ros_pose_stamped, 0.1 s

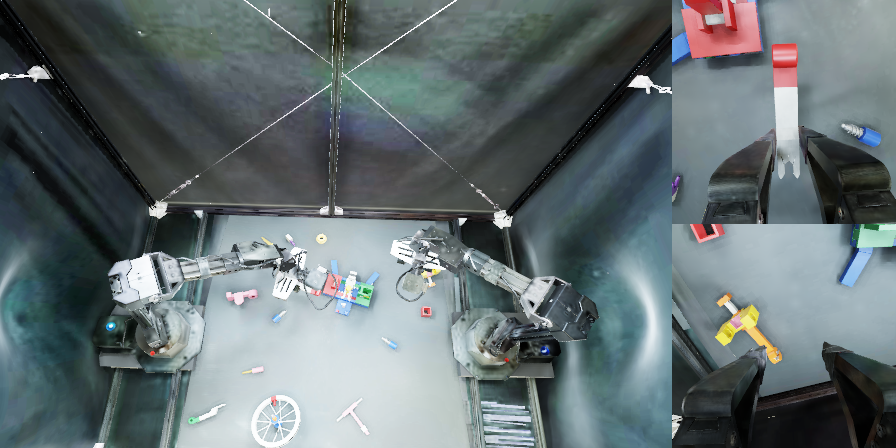R 199 -238 160, 2 1 -100, 28 96 2, 41. L 150 93 86, -8 -25 -97, -94 34 -1, 16. Camera -202 5 1269, 43 -2 -90, 2 -100 3
right_pose: {position: {x: 0.1987, y: -0.2379, z: 0.1600}, orientation: {x: 0.143, y: 0.990, z: 0.007, w: 0.008}}
right_gripper: {position: 0.0409}
left_pose: {position: {x: 0.1495, y: 0.0926, z: 0.0864}, orientation: {x: 0.571, y: -0.811, z: 0.079, w: 0.105}}
left_gripper: {position: 0.0159}

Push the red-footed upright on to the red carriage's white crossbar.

right_pose: {position: {x: 0.1968, y: -0.2404, z: 0.1532}, orientation: {x: 0.139, y: 0.990, z: 0.000, w: 0.002}}
right_gripper: {position: 0.0421}
left_pose: {position: {x: 0.1832, y: 0.0909, z: 0.0751}, orientation: {x: 0.584, y: -0.800, z: 0.085, w: 0.106}}
left_gripper: {position: 0.0000}
